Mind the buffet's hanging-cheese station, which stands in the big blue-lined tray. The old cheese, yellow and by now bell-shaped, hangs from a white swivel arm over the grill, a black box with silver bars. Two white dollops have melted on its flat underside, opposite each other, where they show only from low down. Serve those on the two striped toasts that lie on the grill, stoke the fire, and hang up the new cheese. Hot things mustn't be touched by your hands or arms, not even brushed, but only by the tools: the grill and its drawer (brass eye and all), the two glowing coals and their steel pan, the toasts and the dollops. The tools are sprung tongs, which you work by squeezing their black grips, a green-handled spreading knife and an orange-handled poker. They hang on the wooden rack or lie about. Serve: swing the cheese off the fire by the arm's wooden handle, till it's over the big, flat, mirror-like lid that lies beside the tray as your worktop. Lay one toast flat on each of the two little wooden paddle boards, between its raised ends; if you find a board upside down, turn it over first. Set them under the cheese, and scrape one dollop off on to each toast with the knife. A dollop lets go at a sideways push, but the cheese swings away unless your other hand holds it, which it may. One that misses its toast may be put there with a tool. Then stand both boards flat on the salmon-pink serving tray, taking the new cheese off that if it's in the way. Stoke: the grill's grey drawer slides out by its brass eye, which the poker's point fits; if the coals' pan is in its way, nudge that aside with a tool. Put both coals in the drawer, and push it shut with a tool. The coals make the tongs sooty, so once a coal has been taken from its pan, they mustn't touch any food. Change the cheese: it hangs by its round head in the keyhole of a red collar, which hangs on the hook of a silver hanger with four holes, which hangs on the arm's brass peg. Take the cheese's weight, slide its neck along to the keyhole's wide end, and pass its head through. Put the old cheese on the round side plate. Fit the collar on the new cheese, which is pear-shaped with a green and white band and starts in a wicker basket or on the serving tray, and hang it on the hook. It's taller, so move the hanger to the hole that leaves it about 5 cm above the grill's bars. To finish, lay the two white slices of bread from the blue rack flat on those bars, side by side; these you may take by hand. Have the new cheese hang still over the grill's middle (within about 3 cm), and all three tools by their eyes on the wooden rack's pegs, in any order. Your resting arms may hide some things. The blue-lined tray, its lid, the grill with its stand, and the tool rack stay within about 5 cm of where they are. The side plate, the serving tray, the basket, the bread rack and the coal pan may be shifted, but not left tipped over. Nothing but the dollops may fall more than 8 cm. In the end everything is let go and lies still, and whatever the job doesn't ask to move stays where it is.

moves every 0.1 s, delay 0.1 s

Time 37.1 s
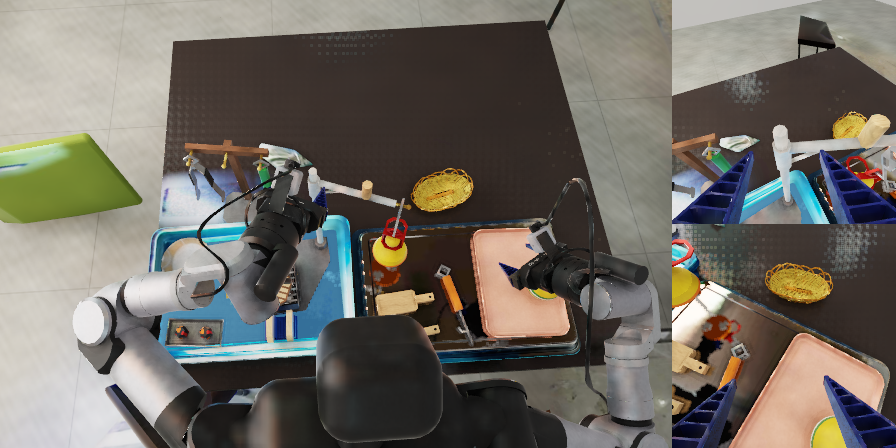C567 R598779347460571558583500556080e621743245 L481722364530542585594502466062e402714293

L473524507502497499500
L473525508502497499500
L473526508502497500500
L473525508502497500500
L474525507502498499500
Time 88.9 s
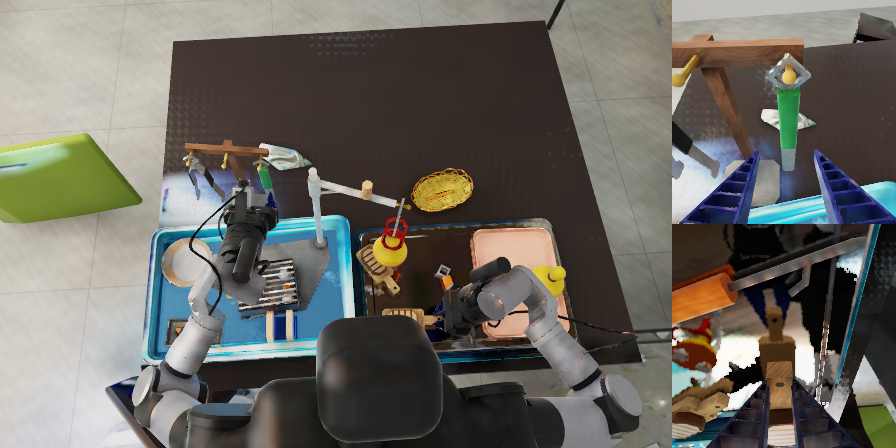C567 R557819318470595502492500400020e617750261 L450777387508539592600500491051e413765269

R502499515501517501490
R502500515501518500490
R501500515500518500490
R502500515500517500490
R502501515501517500490
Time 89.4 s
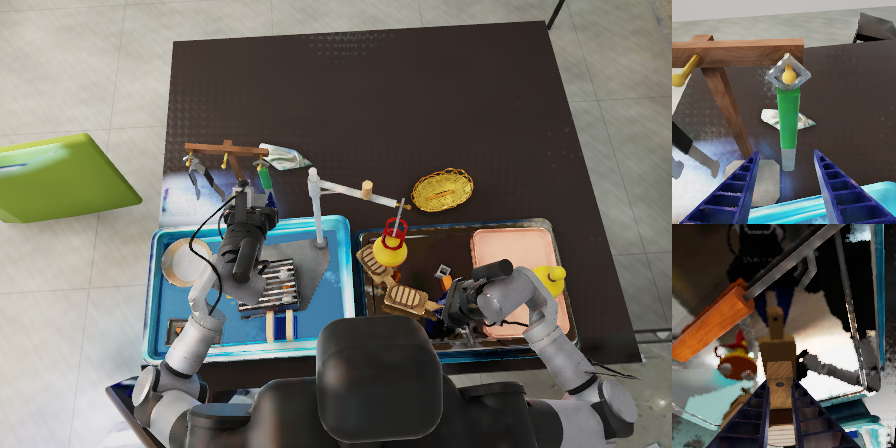C567 R558819325472595512460500408020e615753260 L450777387508539592600500491051e413765269

R502500515501517501490
R501500515500517501490
R502500516500518500490
R498501517501517500490
R494502518501516500490
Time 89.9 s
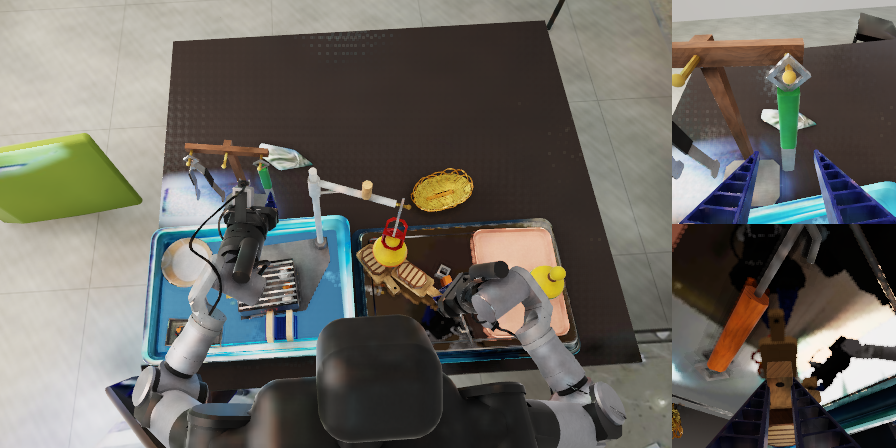C567 R560819334478595521432500427020e610758261 L450777387508539592600500491051e413765269

R484504520500514500490
R477505521500512500490e473520518
R474505520500508501490e473518518
R477506516500506501490
R484505512500504500490
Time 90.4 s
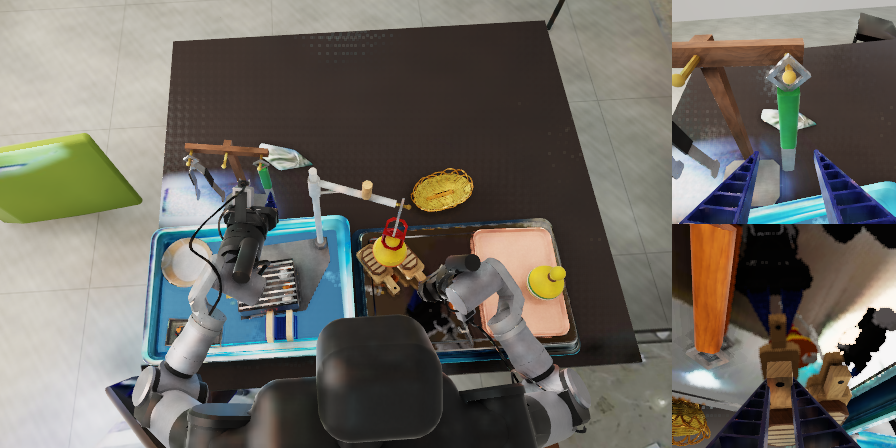C567 R550821344482595526418500442020e600765267 L450777387508539592600500491051e413765269

R488506509
R492506510
R493506509
R494505507
R495504506
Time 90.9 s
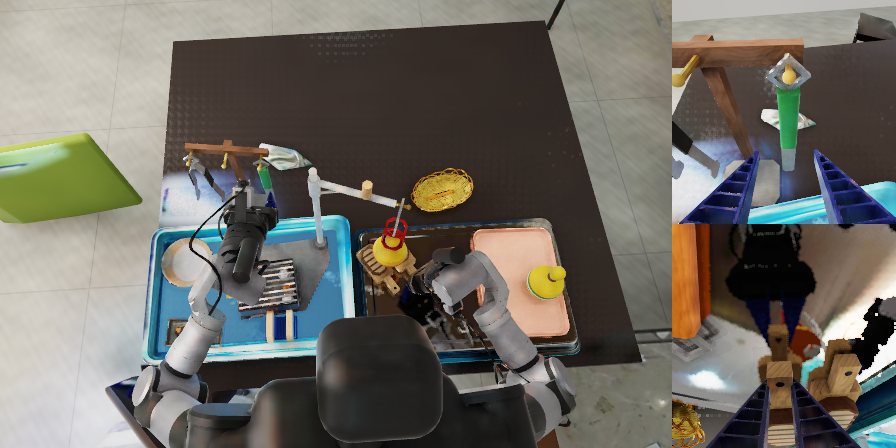C567 R546824348483595525418500443020e596767272 L450777387508539592600500491051e413765269

R495503505501501500490
R496504503
R497506501
R499507501
R499505500
